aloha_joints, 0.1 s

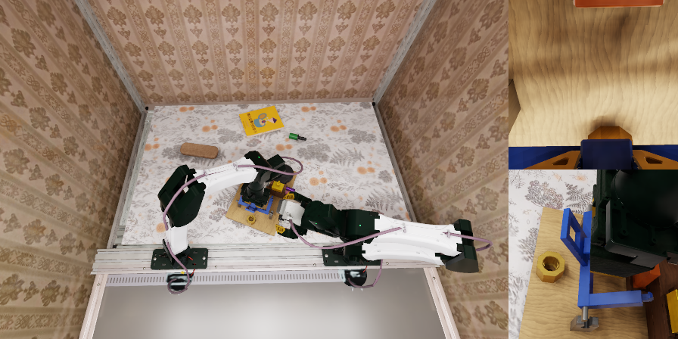R joints 76 40 31 -25 14 -12, 107 -60 179, 44 71 -56, 90 -32 30, 83. L joints -55 109 82 -69 2 -32, 182 33 79, -10 6 -99, -39 -92 -2, 20. Camera -169 16 958, 49 2 -87, -1 -100 -3
[-0.962, 1.902, 1.439, -1.205, 0.040, -0.560, 0.21, 1.319, 0.705, 0.543, -0.437, 0.252, -0.201, 0.89]

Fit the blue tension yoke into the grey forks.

[-0.964, 1.905, 1.432, -1.165, 0.041, -0.561, 0.00, 1.319, 0.705, 0.543, -0.437, 0.252, -0.201, 0.90]
